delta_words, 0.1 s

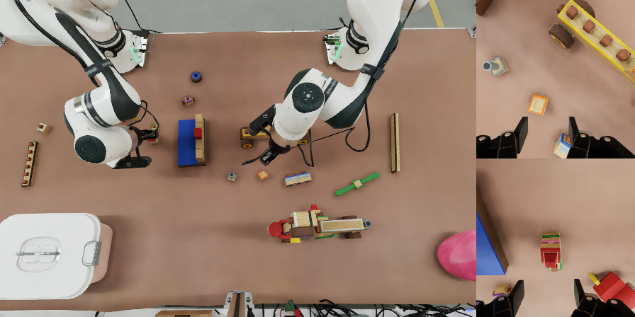R -365 821 411, -3 84 54, -100 1 -7, 63. L 100 800 303, -11 99 -1, 72 9 68, 52. Camera 933, -2 94 35, 100 2 0

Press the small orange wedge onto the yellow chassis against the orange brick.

R right 2 down 2 near 1 tipaway 0 open 1 L left 20 down 20 near 24 cw 8 tipright 3 close 1
